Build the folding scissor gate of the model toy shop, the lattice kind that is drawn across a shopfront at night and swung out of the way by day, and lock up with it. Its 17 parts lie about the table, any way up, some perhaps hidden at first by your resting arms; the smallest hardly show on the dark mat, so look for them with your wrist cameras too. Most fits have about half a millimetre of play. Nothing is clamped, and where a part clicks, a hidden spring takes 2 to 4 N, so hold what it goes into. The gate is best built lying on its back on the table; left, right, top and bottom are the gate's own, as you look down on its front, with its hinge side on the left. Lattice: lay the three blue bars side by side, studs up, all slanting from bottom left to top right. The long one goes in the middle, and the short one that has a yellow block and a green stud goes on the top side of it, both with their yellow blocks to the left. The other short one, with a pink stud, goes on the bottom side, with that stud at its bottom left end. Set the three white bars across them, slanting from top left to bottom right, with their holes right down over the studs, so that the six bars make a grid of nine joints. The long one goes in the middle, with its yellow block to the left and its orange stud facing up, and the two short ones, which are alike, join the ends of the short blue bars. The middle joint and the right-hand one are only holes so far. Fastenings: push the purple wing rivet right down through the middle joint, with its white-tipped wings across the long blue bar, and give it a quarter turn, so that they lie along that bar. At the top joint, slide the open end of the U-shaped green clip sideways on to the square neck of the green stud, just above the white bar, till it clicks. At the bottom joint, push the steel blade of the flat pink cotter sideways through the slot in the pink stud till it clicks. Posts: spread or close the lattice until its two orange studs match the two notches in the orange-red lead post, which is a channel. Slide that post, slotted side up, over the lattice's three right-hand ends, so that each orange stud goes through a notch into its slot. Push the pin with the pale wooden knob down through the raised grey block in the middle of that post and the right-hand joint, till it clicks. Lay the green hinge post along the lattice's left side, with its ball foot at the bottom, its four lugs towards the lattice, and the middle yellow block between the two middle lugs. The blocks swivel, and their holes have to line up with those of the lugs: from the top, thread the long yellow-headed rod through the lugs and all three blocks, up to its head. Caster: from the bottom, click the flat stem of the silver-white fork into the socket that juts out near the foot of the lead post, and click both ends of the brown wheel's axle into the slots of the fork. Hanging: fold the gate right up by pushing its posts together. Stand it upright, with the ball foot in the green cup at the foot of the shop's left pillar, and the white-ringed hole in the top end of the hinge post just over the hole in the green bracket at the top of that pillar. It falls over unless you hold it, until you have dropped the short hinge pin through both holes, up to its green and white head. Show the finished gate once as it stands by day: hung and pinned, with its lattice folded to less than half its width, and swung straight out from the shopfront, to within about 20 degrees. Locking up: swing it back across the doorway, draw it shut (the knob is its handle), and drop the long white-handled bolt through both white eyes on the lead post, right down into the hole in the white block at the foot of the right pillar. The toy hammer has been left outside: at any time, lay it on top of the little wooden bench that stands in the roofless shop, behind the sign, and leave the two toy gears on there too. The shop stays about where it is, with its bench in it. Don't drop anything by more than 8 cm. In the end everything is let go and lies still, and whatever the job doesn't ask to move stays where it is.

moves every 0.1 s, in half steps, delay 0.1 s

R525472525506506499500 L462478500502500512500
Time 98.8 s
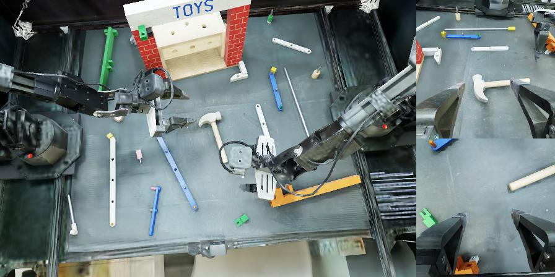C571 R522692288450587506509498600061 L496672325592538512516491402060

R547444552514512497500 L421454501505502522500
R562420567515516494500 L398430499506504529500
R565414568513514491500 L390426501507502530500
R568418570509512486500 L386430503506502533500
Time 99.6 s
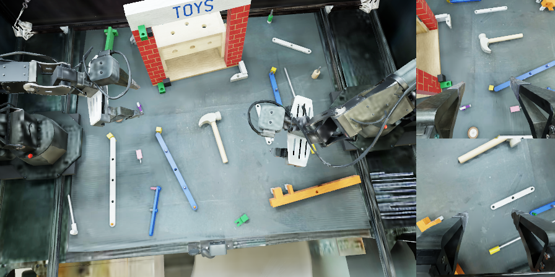C571 R544668311464591521516484597061 L460655323570571509512501401060

R550438557494500489500 L424438501498502530500
R543444548493498490500 L436444502497502529500
R540444547492496493500 L441446504496500527500
R538442546491494496500 L445450502495500525500
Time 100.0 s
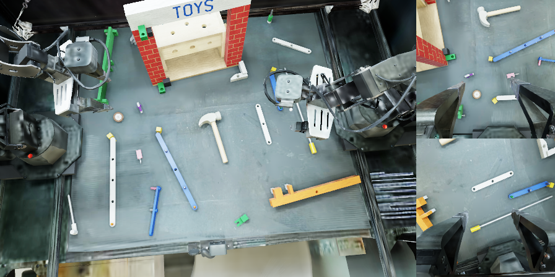C571 R554659320471594517512486598061 L446648323555584506510500400060

R538442546491494496500 L447454503495500525500
R537440544490490498500 L452456503495500525500
R537440544488488499500 L454458502493500526500
R533444541489490501500 L459464503493500526500
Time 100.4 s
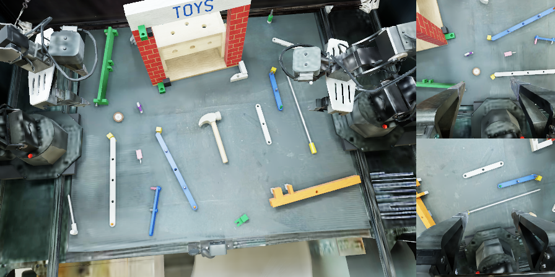C571 R561650328472595510503491599061 L436642322540592502509498400060

R520460530491494500500 L472472503496500518500
R517466523494494501500 L490482503497500508500
R515468519495492503500 L502488504
R513470520495492503500 L505490504
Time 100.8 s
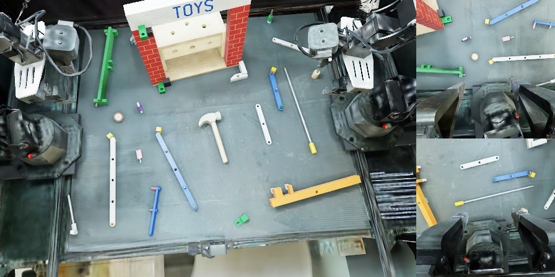C571 R566644333472596505497494600061 L432640322533595500509497400060

R509474518495494503500 L505490504
R505476513495496503500 L505490504
R503480510 L506490503
R501480511496498502500 L505492504
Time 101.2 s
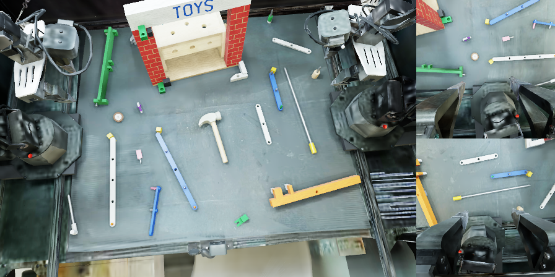C571 R569641336471596502493496600061 L432639322533594500509497400060

R500482509496496502500 L504496503
R501482511
R500484509497496504500
R497486506
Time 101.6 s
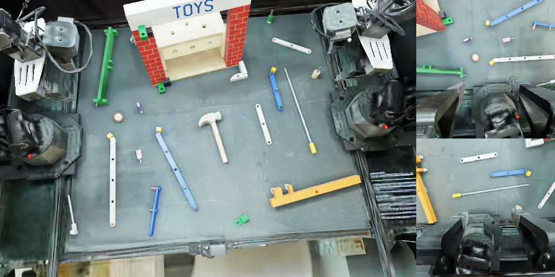C571 R570639338471596500490497599061 L433639322533594500509497400060

R495490503
R494492501
R492494502
R492494502
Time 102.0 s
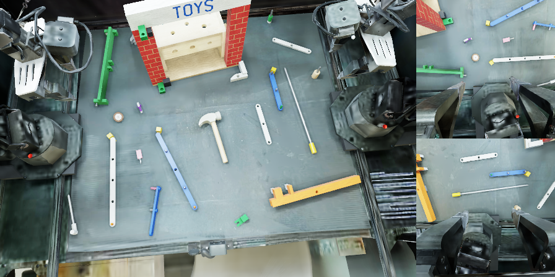C571 R571638338470595500490497599061 L433639322533594500509497400060

R491494500
R491496500
R496498500
hold
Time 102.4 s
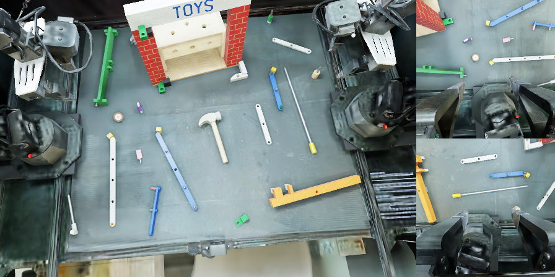C571 R570638338469595500490497599061 L433639322533594500509497400060

hold
hold
L524520499498514501500
L546538498496530505500
L541538497496526505500
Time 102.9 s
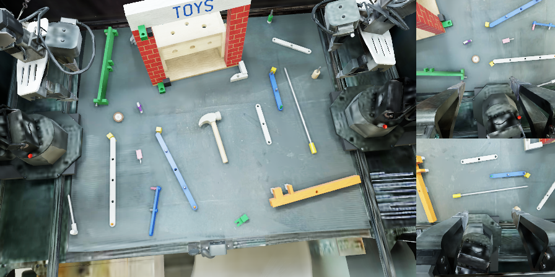C571 R570638338469595500490497599061 L436640322533594497500497400060

L543544496493526504495
L551550494493532504495
L543544496493526504500
L545544495493528504500
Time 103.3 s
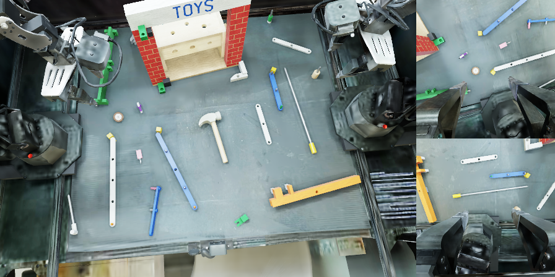C571 R570638338469595500490497599061 L445647322530595489483494402056

L551548494492532502500
L543542496492526502500
L547540496491526500494
L554544495492530497494
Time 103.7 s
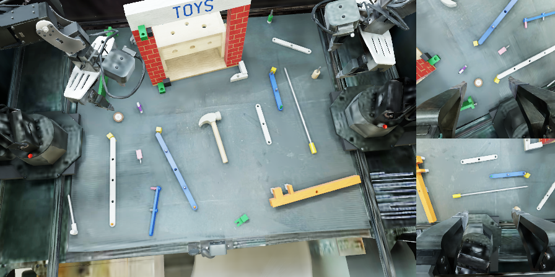C571 R570638338469595500490497599061 L452655321525595481465490407053

L549536495491526496500
L554534495491526496500
L559538496490530494500
L555534496492526493500
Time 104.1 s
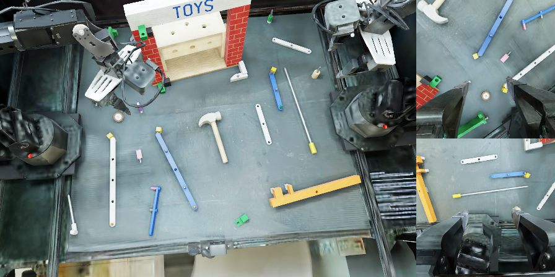C571 R570638338469595500490497599061 L461662321522593472447487416050

L556534495492524493494
L561536495491528491494
L556534495491526491500
L557534493490526489500
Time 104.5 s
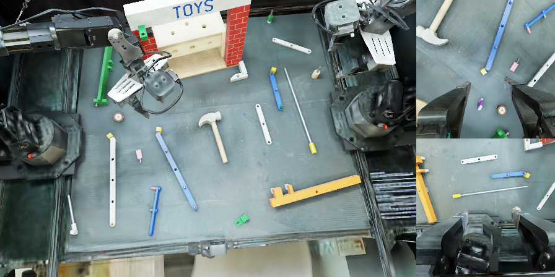C571 R570638338469595500490497599061 L470670320519591464433485427045

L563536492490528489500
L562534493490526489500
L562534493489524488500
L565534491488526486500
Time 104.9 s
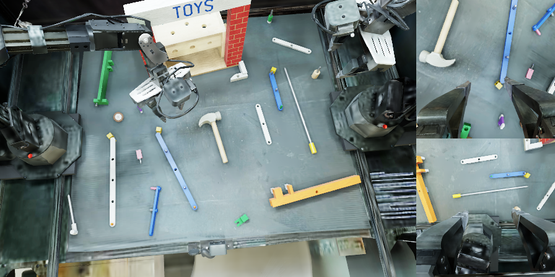C571 R570638338469595500490497599061 L480678320517588456421486441045

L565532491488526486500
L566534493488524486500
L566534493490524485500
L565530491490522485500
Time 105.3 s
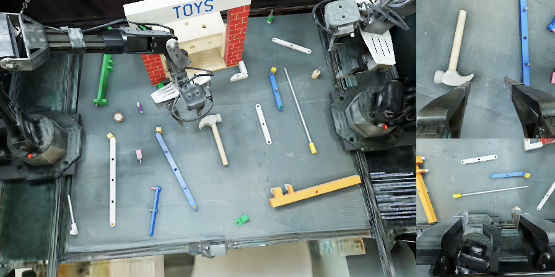C571 R570638338469595500490497599061 L492687320516584448411489455045

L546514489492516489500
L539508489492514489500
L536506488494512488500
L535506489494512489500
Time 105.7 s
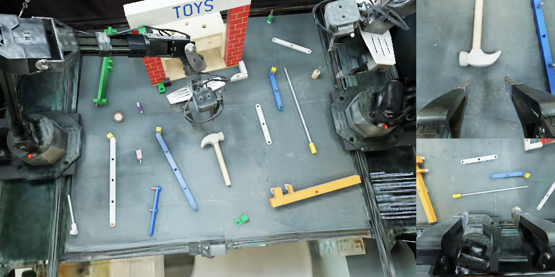C571 R570638338469595500490497599061 L499693320515581444407493464045

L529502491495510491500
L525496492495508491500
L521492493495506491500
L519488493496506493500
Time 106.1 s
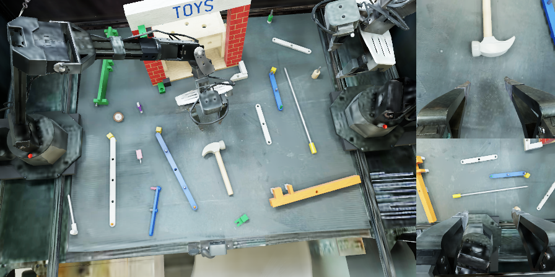C571 R570638338469595500490497599061 L503697320515580442405495469045

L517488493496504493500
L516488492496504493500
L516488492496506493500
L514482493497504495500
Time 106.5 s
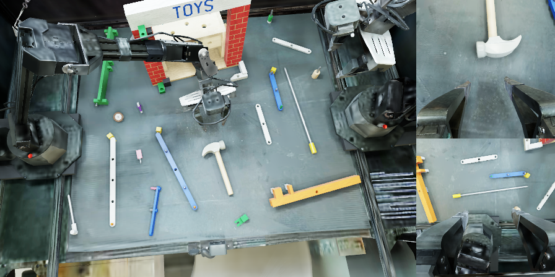C571 R570638338469595500490497599061 L506699320515579441404497471045

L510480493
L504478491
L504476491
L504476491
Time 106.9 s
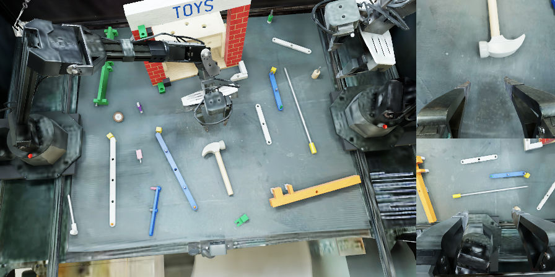C571 R570638338469595500490497599061 L506699320515579440404497472045

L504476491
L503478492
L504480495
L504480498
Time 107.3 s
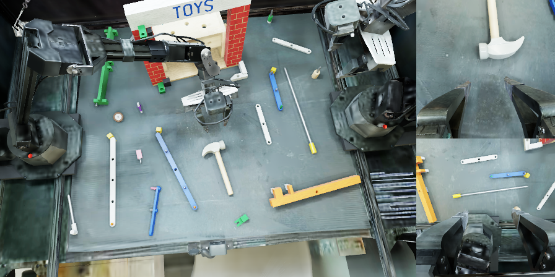C571 R570638338469595500490497599061 L506698320515578439404497472045

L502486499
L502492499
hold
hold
